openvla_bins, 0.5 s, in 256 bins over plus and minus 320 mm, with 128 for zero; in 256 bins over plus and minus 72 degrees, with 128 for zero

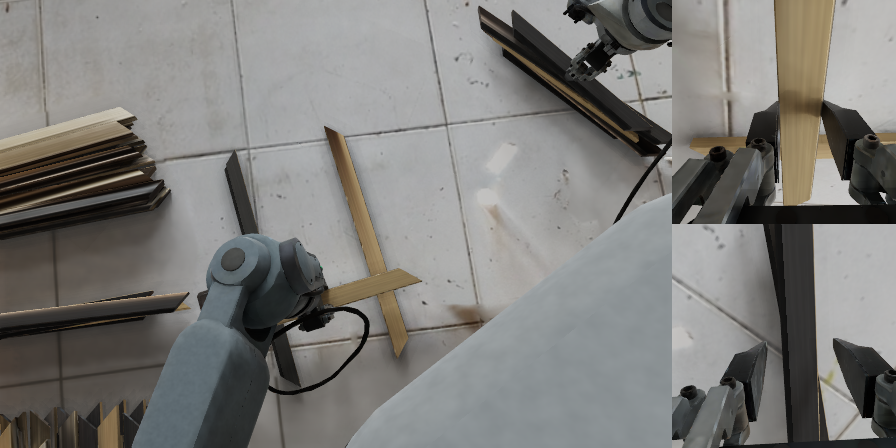R 345 -224 1180, -13 12 99, 70 -70 17, 46. L -12 103 1146, 25 15 96, -29 -93 22, 26. Camera 1188, 0 -24 -97

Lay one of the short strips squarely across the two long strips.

128 130 136 128 128 128 2 128 130 135 128 128 128 123
